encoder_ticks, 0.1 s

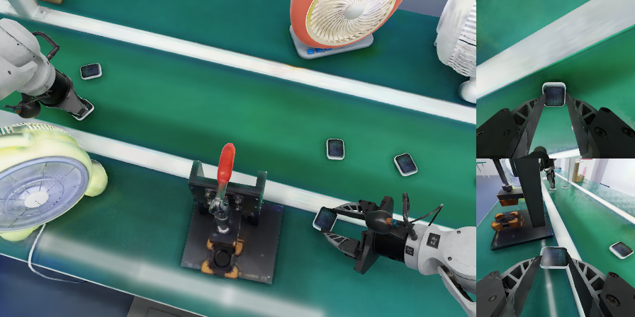R joints -74 -26 40 -100 32 2 41, 344 -110 53, 19 79 -58, 97 -23 0, 46. L joints 6 -33 39 -53 105 -31 35, 462 479 13, 19 -9 -98, 42 91 -1, 37. Camera 113 7 823, 37 10 -92, 27 -96 0
1205,1757,2508,910,2408,2070,2511,46,2115,1674,2492,1446,3244,1698,2443,37

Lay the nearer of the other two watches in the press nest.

1262,1696,2525,1039,2423,2083,2540,34,2116,1674,2492,1449,3245,1699,2445,25
